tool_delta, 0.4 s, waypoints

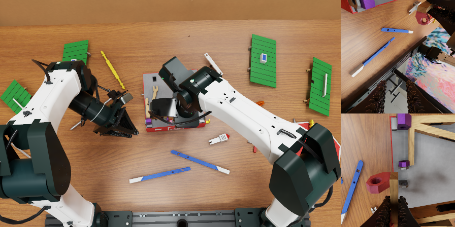R 27 668 235, -15 99 5, -6 -6 100, 8. L -113 627 173, 73 59 -35, 65 -76 6, 25. Camera 789, 0 94 35, 100 0 0

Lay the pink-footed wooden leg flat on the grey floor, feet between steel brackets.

R468526507503487496492 L500500500500500500499
